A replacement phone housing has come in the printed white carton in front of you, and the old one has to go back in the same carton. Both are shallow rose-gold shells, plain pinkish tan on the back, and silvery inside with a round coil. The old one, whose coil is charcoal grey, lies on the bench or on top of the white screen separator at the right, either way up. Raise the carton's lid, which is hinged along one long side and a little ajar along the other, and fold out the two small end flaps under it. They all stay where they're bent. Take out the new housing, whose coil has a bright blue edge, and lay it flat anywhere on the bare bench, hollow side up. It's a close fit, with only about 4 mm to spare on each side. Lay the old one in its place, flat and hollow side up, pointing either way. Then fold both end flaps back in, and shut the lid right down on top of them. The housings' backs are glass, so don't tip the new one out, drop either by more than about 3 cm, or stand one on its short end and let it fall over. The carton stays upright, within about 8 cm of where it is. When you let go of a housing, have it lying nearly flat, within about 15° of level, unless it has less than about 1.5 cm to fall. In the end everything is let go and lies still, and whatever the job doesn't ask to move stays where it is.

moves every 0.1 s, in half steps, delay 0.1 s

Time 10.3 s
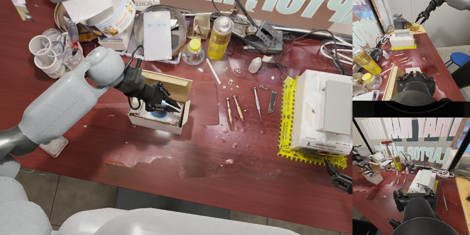C575 R611713284479562575597503525090e568690163 L499734319568571483476500403013e387683269

R496450538477496489500e717210395 L430496501504506506500
R481478523462496490500e727138437 L428496502504506506500
R469484526456494490500e701146516 L428496502504506506500e454454494
R440498533462486492490e653230566 L430496501502506506500e456450496
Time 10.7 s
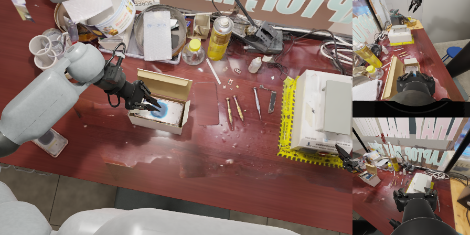C575 R614701291484570570598500522090e595657153 L484734320564575482472501404013e379677266

R416508538470480495490e612318590 L426498500504506508500
R410510534480476495493 L430500501504506506500
R423510526492476498485 L432500499502506506500
R427510524498478502486e532468550 L430500497502506506500
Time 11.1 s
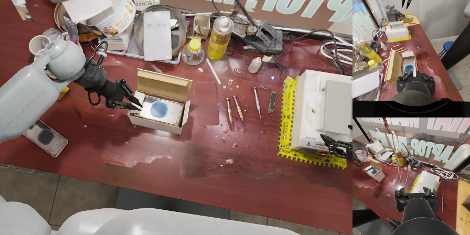C575 R601700298480580556595500533079e615624164 L469733320560578481467502405013e371668264

R425510524500478504491e528472547 L430500499504504506500e467454486
R449510514500484502500 L454502500e476460495
R449510514500486500488 L454504494502504506500
R437512517502484500488 L444506489502506506500
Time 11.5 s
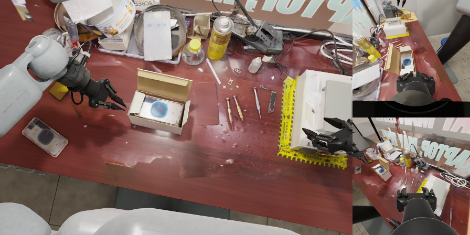C575 R589702302472580554590502544067e620620173 L457733319556580481465502406013e365661261

R423514520502482502492e524492549 L430508491502506508500
R447512511500488502500e516486539 L454506494502504506500
R447512511500486502489 L454508492502504504500
R437512517500484502489 L445510487502506504500e479462483
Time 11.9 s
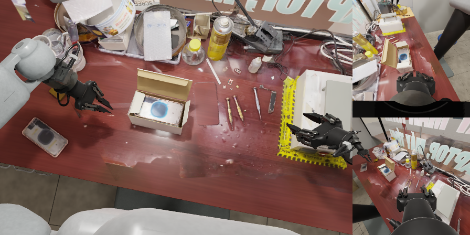C575 R578704306466579552585502553056e624619180 L446734318552583480461502408013e362656258

R425514520502482502492 L433512487502504506500e477456481
R445510513502486502500 L454510490
R445512511500486502488 L457512486502502504500
R437512517500484502488 L447516479502504506500
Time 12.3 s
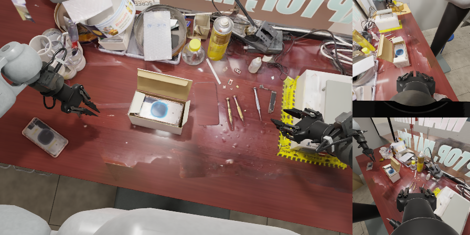C575 R566705309460578549579502561045e627621189 L435736315549585480459502409013e358649254

R425514520502482502492 L433518477502504508500
R449512514500488502500 L459512484
R447512511500488502489 L459516482500504504500
R439514517502484502489 L449520479502506504500
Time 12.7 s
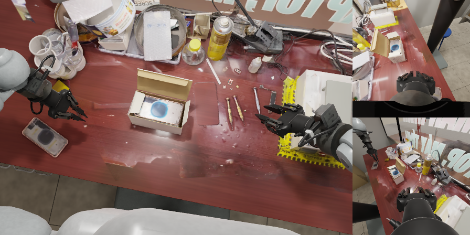C575 R555707313455577546573502568034e629624199 L425739312546587480457502410013e356644250

R425516518502480502492 L433522475502504506500
R447512511500488502500 L455514482
R447512511500488502488 L457516482500504504500
R439514515500484502488 L449520477502506506500
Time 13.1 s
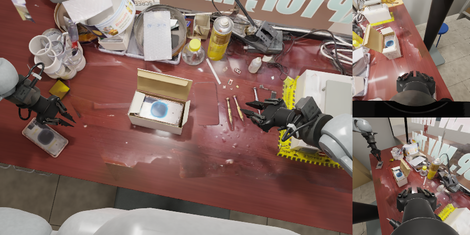C575 R544709316450576542566502575024e631628210 L415742308543588480454502411013e354639247

R425516518502482502492 L433522473502504508500
R447510511500488502500 L457514480
R445514509500486502492 L457516482500502504500
R437518513502484502492 L447520477502504504500
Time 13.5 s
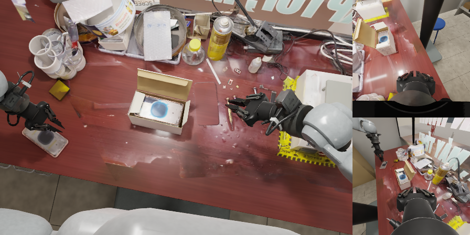C575 R532711319445575538558502581013e630632221 L405745304539590480451502413013e352635244

R423520512502480502500 L433522473502504508500
R448514505500486502500 L457516480500504506500
R448516503500486502496 L461518482500504504500
R438524505500484502500e483504565 L449524479502504504500
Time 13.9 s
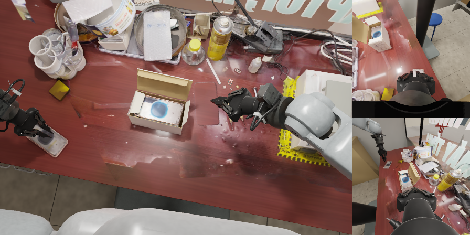C575 R521714322441573533549501587002e628635233 L396749300535591480449501414013e352631242

R424528504500482502500e478504577 L435528473500504506500
R450518506502488500500 L457518480
R450520502502486502500 L463528482500502504500
R442528499502484502500 L457540482502504506500
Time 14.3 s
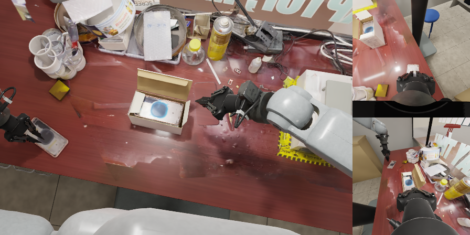C575 R510718322436572527540501592000e625637244 L386753297532593480446501416013e351629241

R430536495502482502500 L449548475500504506500
R450526494500488502500e478502549 L469532484
R452528496500488502500e473500551 L489514489
R446532503502484500500 L500504498
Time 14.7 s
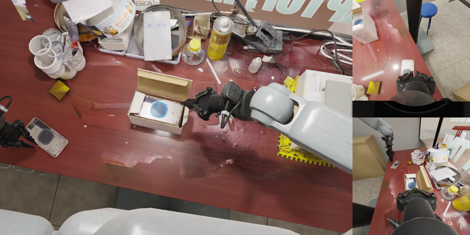C575 R499724322433571521531501595000e620640254 L378760294529594480445500417013e352630241

R434540501502482500500
R456526498500490500500
R458532500
R454538508
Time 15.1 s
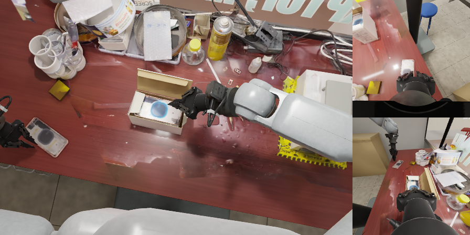C575 R489729323431571517524499597000e614642263 L378760294529594480445500417013e352630241

R448540503
R466526498
R474522499
R476522503
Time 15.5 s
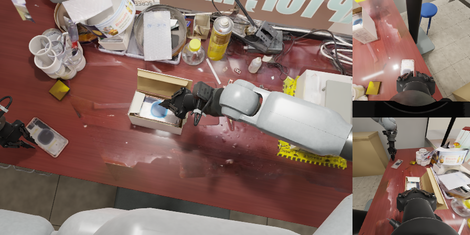C575 R482735325431571517523500597000e608646269 L378760294529594480445500417013e352630241

R474522503e477506523
R478520501e481502521
R484516503
R488510503
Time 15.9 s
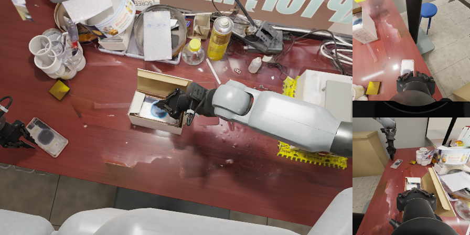C575 R478739325431571516523500597000e605648272 L379760294529594480445500417013e352630241

R490508502
R490510500
R490510500
R490510500
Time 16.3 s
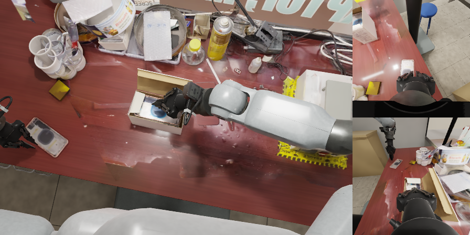C575 R476740326431571517523500597000e603649274 L379760294529594480445500417013e352630241

R492510500
R494508500
R498504498
hold
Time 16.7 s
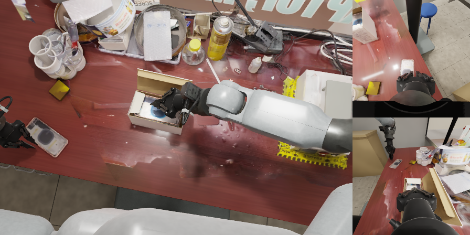C575 R475741326431571517523500597000e602650274 L379760294529594480445500417013e352630241

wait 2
R484520501500498502500
R470538503
R468540500498496500500
R468528500
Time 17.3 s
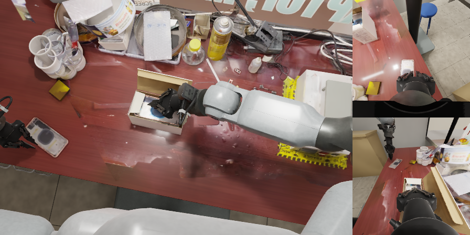C575 R472746327430570516522500597000e599652276 L379760294529594480445500417013e352630241

R472512505
R472504505
R480492505
R488480503
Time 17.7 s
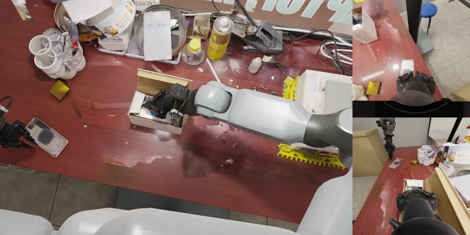C575 R467748327431570515521501598000e594655279 L379760294529594480445500417013e352630241

R486464505
R482452509
R473454513
R465462512
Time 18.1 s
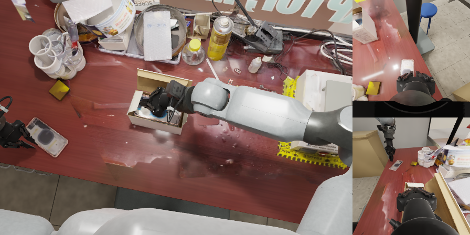C575 R464743328431571514522501598000e593653280 L379760294529594480445500417013e352630241

R457476512
R453484514
R488476503e493476514
R524462491500498498500e524458499
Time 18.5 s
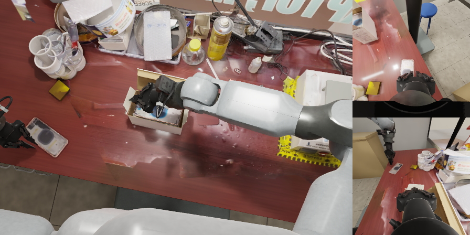C575 R457739329430570514521501598000e590652283 L379760294529594480445500417013e352630241

R555478483495498484514
R561496475487500471507
R554504469485498471507e491432524
R541502474487496477500e483428527
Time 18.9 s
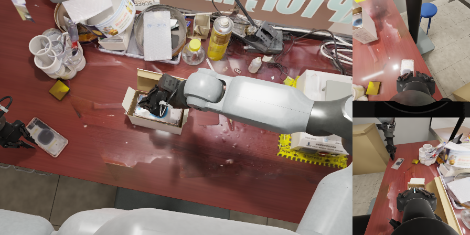C575 R467737324440580509521506598007e592644284 L379760294529594480445500417013e352630241

R539504482491496478500
R520500493497498488500
R512500493496498492500e483454515
R519504487494498490500e477444519
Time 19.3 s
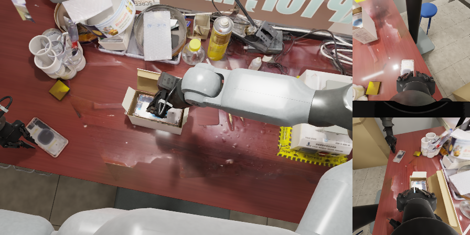C575 R473738319450586502521510597008e590635288 L379760294529594480445500417013e352630241

R522502495499498488500
R516500497498498490500
R510500493498498494500e477456513
R508500494498500494500e473448515
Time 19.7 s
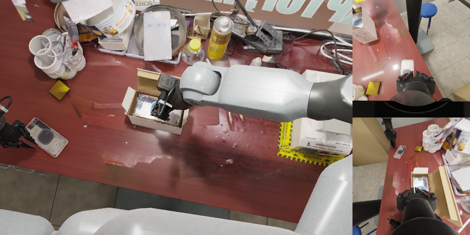C575 R476739317455589499521512597008e586628290 L379760294529594480445500417013e352630241

R514502499498498492500
R510500498498498494500
R510500498498500494500e473458511
R508500498e467448510
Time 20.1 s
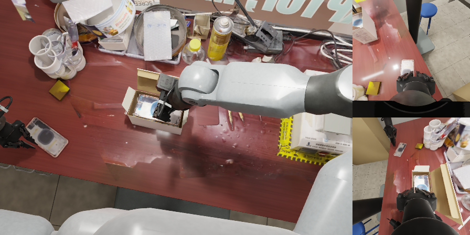C575 R478740316459591497521513597008e583621292 L379760294529594480445500417013e352630241

R508498504
R504498502
R500498502
hold
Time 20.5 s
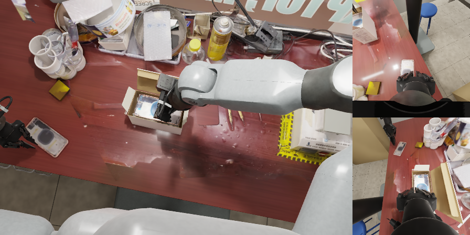C575 R479740316460592497521513597008e579615293 L379760294529594480445500417013e352630241

hold
R502502502
R502508502
R504512502e478478507
R504510498e472472509
R508508500
R504508502500500498500
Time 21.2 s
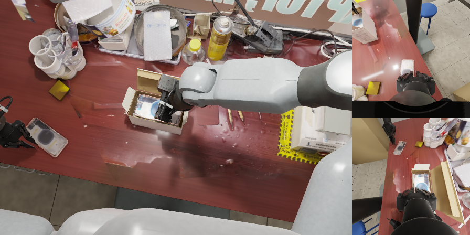C575 R479742316460592497521513597008e576612294 L379760294529594480445500417013e352630241

R502512500
R502512500
R502512498e484492505
R500512500e482492505
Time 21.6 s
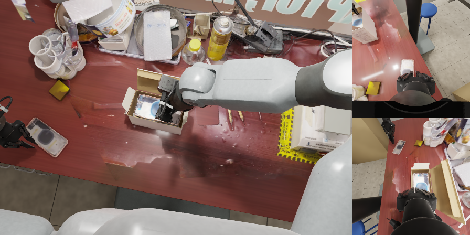C575 R480743316460592497522513597008e575612295 L379760294529594480445500417013e352630241

R502512500
R500508502
R500510500
R500512498
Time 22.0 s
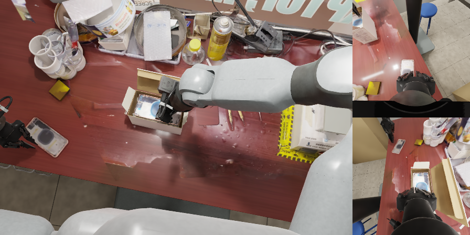C575 R480745316461592497522512597008e573612295 L379760294529594480445500417013e352630241

R500514498
R500512498
R500512500
R500512500
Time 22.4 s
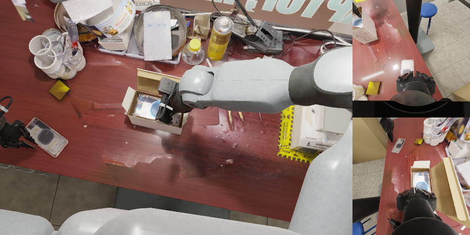C575 R480747316461592497522512597008e573613296 L379760294529594480445500417013e352630241

R500514500
R500514498
R500514498
R500510500
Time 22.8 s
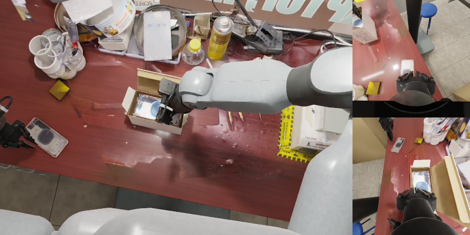C575 R480749316461592497522512597008e572614296 L379760294529594480445500417013e352630241

R500510500
R500512500
R502510498
R502506498
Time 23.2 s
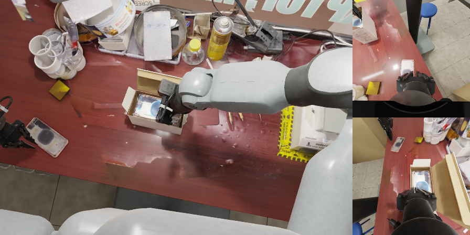C575 R480750316460592497522512597008e572615296 L378760294529594480445500417013e352630241

R500500500
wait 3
R500504498514500497500
R502506496526502493500
R502504492518502495492
R502504492504500498492
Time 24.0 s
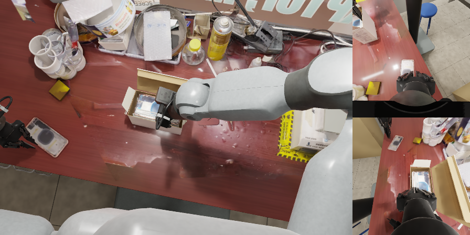C575 R479751316463593508522501597006e572615296 L378760294529594480445500417013e352630241

R504504496
R504504496
R504504496
R504504496
R504504496
R504504498
R504488498
R504474496
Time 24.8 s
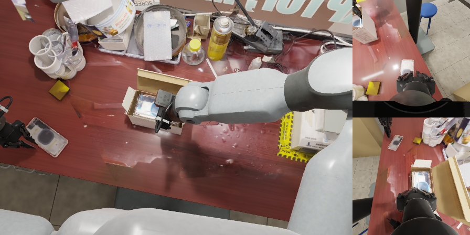C575 R480751316463593509522500597003e572615296 L378760294529594480445500417013e352630241

R502456500
R496444506
R494428510
R494420510
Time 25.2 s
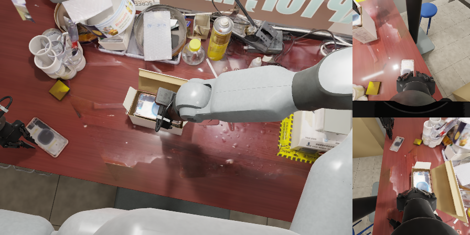C575 R481743315464593508522501597003e574610295 L378760294529594480445500417013e352630241

R491444512
R494474510
R496490504
R494492504
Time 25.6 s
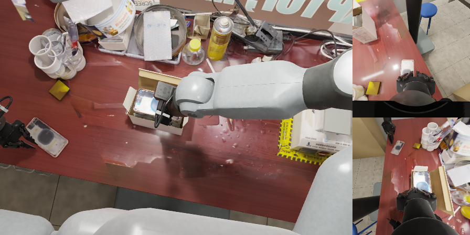C575 R481736316464593508522500597003e576604293 L378760294529594480445500417013e352630241

R494492504
R494492504
R496494504
R498496502
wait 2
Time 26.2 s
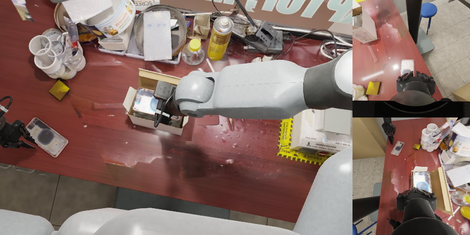C575 R480735316464593508522500597003e576604292 L378760294529594480445500417013e352630241

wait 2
R504486494
R508474490
R527480473
R544492454e525464477
R548502450e519464479
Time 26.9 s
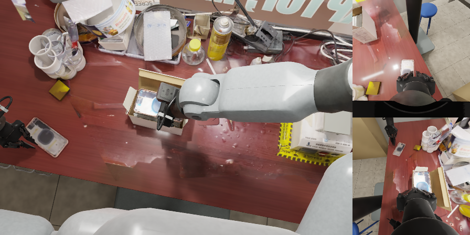C575 R483731312463592509522500597002e579601290 L378760294529594480445500417013e352630241

R552502453
R552502451
R555502443
R538502462
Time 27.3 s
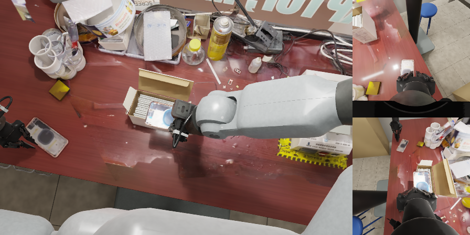C575 R492731302463593509522500598002e585596285 L378760294529594480445500417013e352630241

R538502464e519482479
R544502456e525480473
R557504443
R538502462
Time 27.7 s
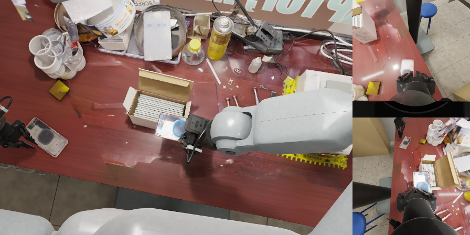C575 R500731293463593509522500598002e590593281 L378760294529594480445500417013e352630241

R536506464
R544508456
R555512441
R536508462
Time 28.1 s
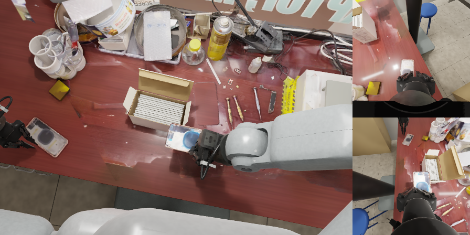C575 R508732284463593509522499598002e597593276 L378760294529594480445500417013e352630241

R523532477
R519556483
R523572471e513564517
R515576477e507572520
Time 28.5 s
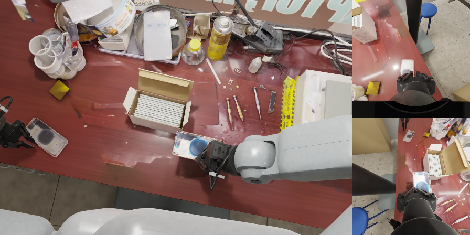C575 R512739280463592510522499598002e599598275 L378760294529594480445500417013e352630241

R509580486
R502582492
R502556490
R500546490
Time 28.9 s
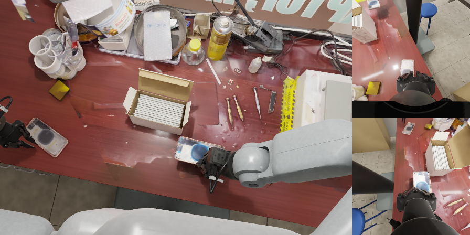C575 R514753279463593509523500597002e599611280 L378760294529594480445500417013e352630241

R500546496
R500548494e498546508
R500540494e500540504
R500534494
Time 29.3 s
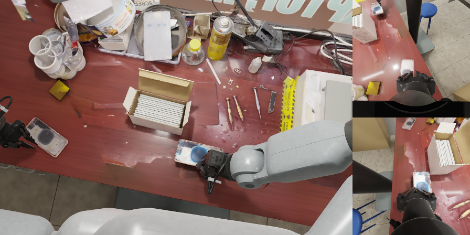C575 R514761278463593509522500597002e598618282 L378760294529594480445500417013e352630241

R500528498
R498522496
R498512498
R500510496
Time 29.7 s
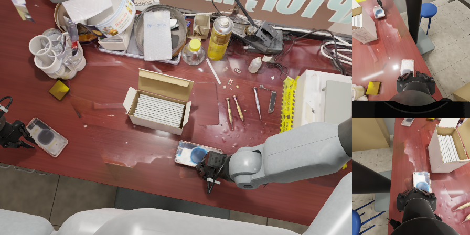C575 R514766278463593509523500597002e597623283 L378760294529594480445500417013e352630241

R500512498
R500514496
R500514496
R500514496
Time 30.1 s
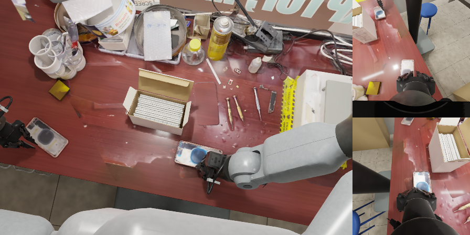C575 R514767278463593509523500597002e597624283 L378760294529594480445500417013e352630241

R500512498
R500508498
R498504498
R498502496
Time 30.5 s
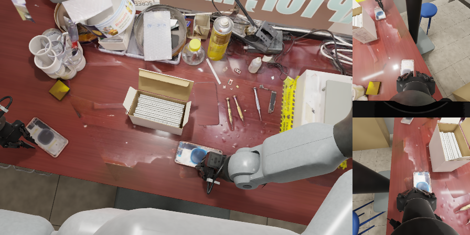C575 R514769278463593509523500597003e596625284 L378760294529594480445500417013e352630241

R500502496
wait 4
R500502498500500502514
R500502500500500502511
R504502500498500500509
R506502502
R506502504
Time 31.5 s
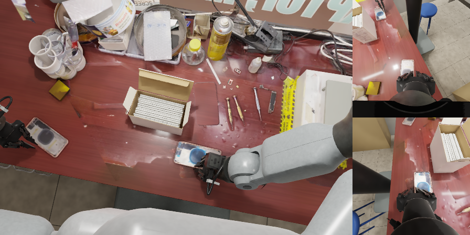C575 R513769278462592508522501598012e596625284 L378760294529594480445500417013e352630241

R508502504
R508502504
R508486504
R510468502
R504440502
